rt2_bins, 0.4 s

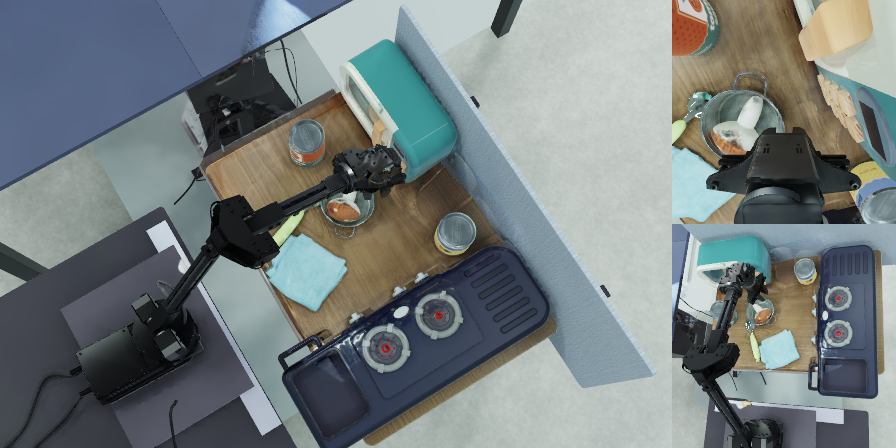R 437 51 65, -2 -2 -100, 95 -32 -1, 17. Camera 174 -282 1475, 12 21 -97, 88 -48 0

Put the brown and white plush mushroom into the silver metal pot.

0 130 128 128 130 126 120 169
